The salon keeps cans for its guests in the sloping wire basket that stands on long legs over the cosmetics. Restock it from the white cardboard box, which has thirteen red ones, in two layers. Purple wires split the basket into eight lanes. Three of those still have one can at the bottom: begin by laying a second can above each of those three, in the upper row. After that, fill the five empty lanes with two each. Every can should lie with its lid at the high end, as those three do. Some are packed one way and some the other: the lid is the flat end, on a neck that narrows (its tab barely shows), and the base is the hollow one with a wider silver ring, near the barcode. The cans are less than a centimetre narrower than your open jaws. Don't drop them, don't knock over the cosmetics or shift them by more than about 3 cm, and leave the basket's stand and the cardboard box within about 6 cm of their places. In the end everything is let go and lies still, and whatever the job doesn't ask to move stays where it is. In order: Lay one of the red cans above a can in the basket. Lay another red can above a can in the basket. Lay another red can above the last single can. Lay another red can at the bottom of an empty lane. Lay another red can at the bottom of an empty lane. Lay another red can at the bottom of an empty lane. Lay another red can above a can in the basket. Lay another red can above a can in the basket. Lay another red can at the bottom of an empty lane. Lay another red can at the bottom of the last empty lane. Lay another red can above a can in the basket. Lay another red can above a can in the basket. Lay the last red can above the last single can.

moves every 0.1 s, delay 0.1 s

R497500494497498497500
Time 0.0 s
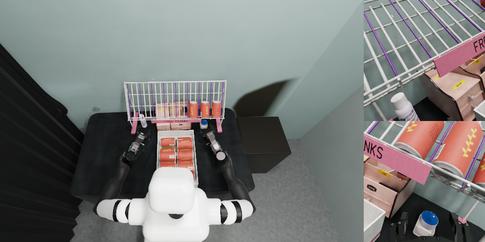C557 R540795428467507594588465534072e583775290 L427800429529511595586541469072e391773290

R495499488493495493500
R492497482491493490500
R490496479489492488500
R487497475488491488500
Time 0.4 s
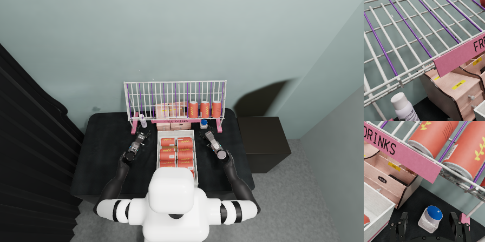C557 R537796422461525589579460546072e589771288 L427800429529511595586541469072e391773290

R487495474489491487500
R486495472489491487500
R486493471489491487500
R485493470488491487500
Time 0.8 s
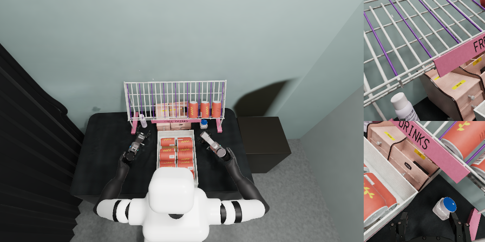C557 R531795410457548577565457563072e597763289 L427800429529511595586541469072e391773290

R485493470488491488500
R484494470489491488500
R484494470489491487500
R484494469489491487500
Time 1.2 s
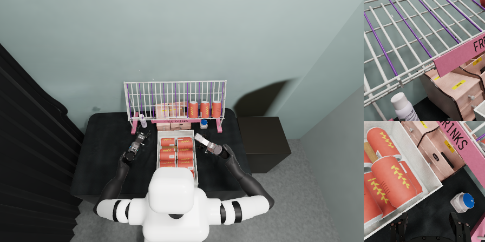C557 R524794397459569559548461578072e600756295 L427800429529511595586541469072e391773290

R485494470489491487500
R484497470489490487500
R484498470490490487500
R483498469490491487500
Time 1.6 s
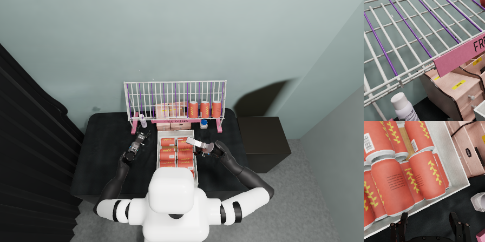C557 R518794384467585540530469590072e600750306 L427800429529511595586541469072e391773290

R482499469489491487500
R488498483494494492500
R490500484495494492500
R489504474491493488500
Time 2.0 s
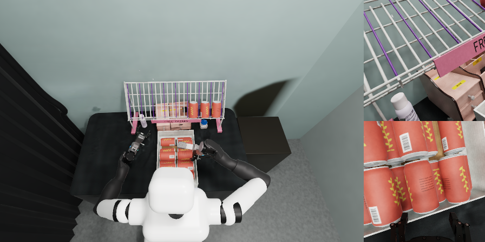C557 R513795374476594526517478596072e596740318 L427800429529511595586541469072e391773290

R491501483494495492500
R496499491497498490500e485428532
R496501485495496488500e476439530
R496501485495494488500e473453525
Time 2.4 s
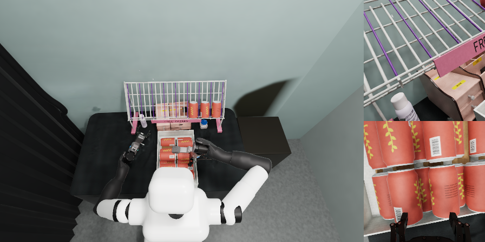C557 R507796364485598512507489599072e592722329 L427800429529511595586541469072e391773290

R498499495498497494500
R497500496498498496500
R496502491497497496500
R496502490497497495500
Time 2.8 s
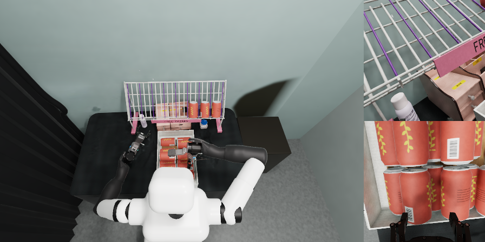C557 R506797360492599507501493600072e585712335 L427800429529511595586541469072e391773290

R497502493497498496500e485482508
R498501496498498497500
R498500496499499497500
R497501494498499497500
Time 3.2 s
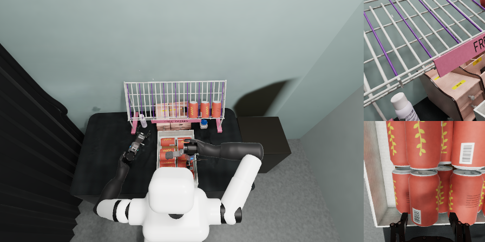C557 R504797357497600503499497600072e579706338 L427800429529511595586541469072e391773290

R496501494498498497500e484481505
R499501496498499498500e486477503
R502499503
R502500503
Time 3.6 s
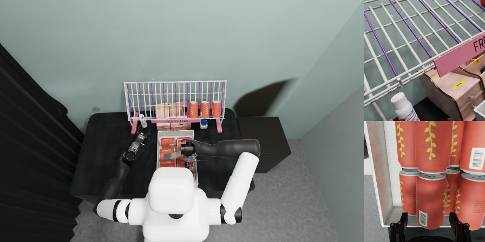C557 R504798355500600500497500600072e575702340 L427800429529511595586541469072e391773290

hold
hold
R497511502
R495522503
R496530500
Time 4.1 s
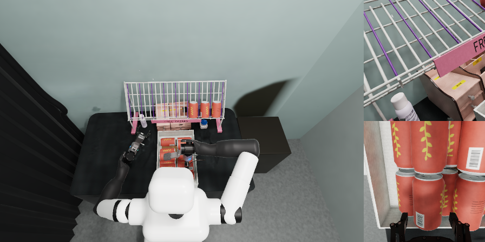C557 R503800356500600501497499600072e574703340 L427800429529511595586541469072e391773290

R497532500e486506507
R499524499e486497505
R503514501
R501506501501501500478
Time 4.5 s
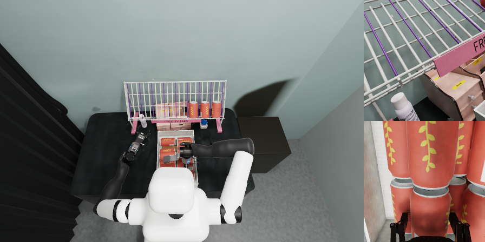C557 R502811357500600500497500600072e570705343 L427800429529511595586541469072e391773290

R500503500500501500478
R500501499499500500486e492488501
R501501500500500500489e492488501
R501492500500500499489
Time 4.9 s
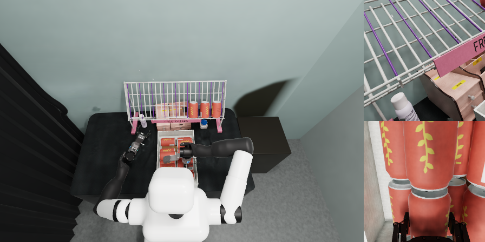C557 R501812356499600500498500600063e569703342 L427800429529511595586541469072e391773290

R501483500500500499489
R501471508504506504490
R503464515507513508490e525480485
R505462525509516509490e525477482
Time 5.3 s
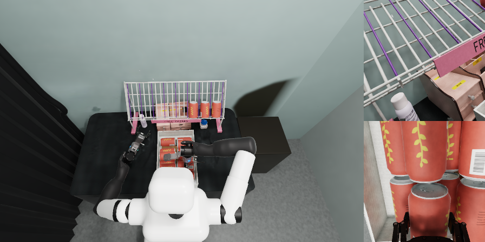C557 R503802359495600504508496600063e573699340 L427800429529511595586541469072e391773290

R505462532509516508490
R506462537509516508490
R505462540509516509490
R505462543509516509490e513484485
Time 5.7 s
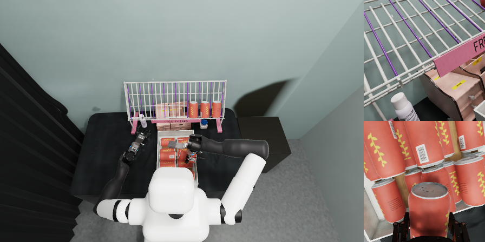C557 R505788372487597518531486594063e581692333 L427800429529511595586541469072e391773290

R505462546509517509490e508482487
R506461550509517509490
R507462550509516509490
R505461551509516509490
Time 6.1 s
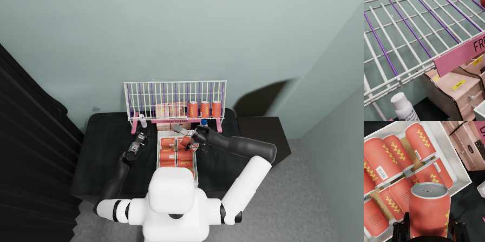C557 R508774391481592534555481582063e585689329 L427800429529511595586541469072e391773290

R505461550509517509490
R505461551509517509490
R504462550509516509490
R504462550509516509490
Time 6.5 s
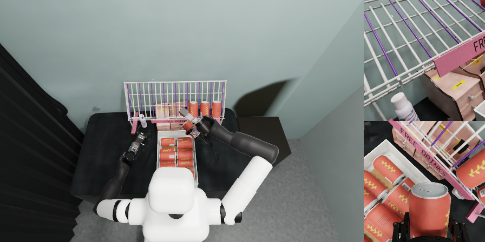C557 R511759411481585549575481563063e584687329 L427800429529511595586541469072e391773290

R504462549509516509490
R504463548509516509490
R504465546508516509490
R504468544508516509490
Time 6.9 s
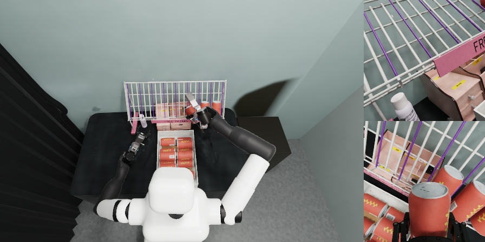C557 R514747428483577561588484544063e581687331 L427800429529511595586541469072e391773290

R504468543509516509490
R503471539508516509490e487512513
R503473536508516509490e486516514
R500479529508516510490
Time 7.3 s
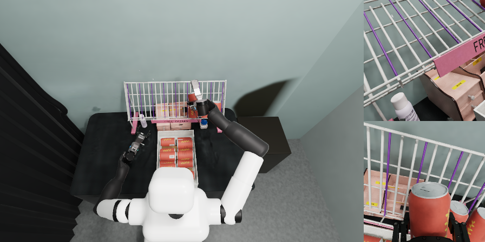C557 R517735444491567573598491520063e575689335 L427800429529511595586541469072e391773290

R500482523508516510490
R499490512505509506490
R499496504e499507503
R500498501e501506502
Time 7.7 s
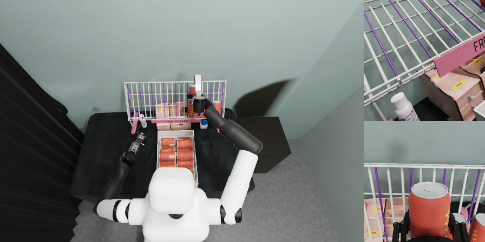C557 R517730452498560580600499503063e571692339 L427800429529511595586541469072e391773290

R500497501
R502497501
R502497501
R501497501
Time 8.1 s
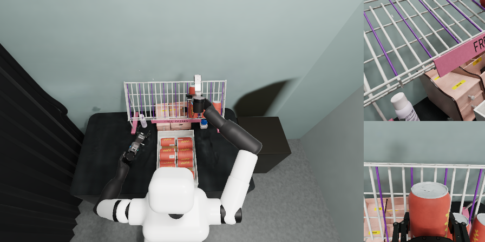C557 R517730452498560580600500503063e571693339 L427800429529511595586541469072e391773290

R500497501
R500498500
hold
hold
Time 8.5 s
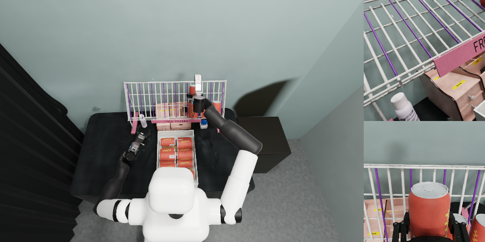C557 R517730452498560580600500503063e570694340 L427800429529511595586541469072e391773290

hold
R499507510
R499514520500501500490
R499525524
R499529525500501500490e482523512
R500521517e489519508
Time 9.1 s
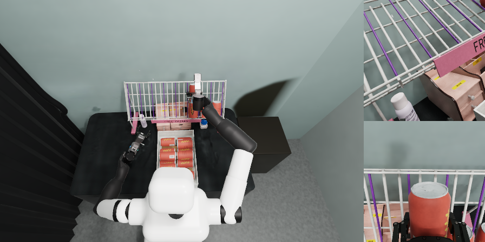C557 R518736461499558581600499501063e565697342 L427800429529511595586541469072e391773290

R498519510
R497515510
R498512508499500500514
R499508504499500500510
